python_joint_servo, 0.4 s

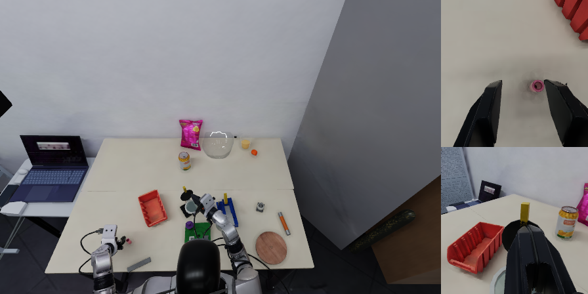R joints -41 -3 13 -22 17 49 14, 359 61 218, 67 75 -1, 75 -67 -1, 0. L joints 12 58 43 -10 -35 68 -34, 230 391 81, 66 2 -75, 2 -100 -1, 41. Camera -107 -39 1089, 65 -2 -76, -2 -100 2
right.servo_j([-0.709, -0.049, 0.224, -0.377, 0.290, 0.855, 0.246])
right.gripper.move(0.000)
left.servo_j([0.213, 1.019, 0.748, -0.175, -0.619, 1.184, -0.595])
left.gripper.move(0.041)

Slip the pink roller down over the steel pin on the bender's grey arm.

left.servo_j([0.239, 0.966, 0.754, -0.282, -0.640, 1.235, -0.558])
left.gripper.move(0.040)
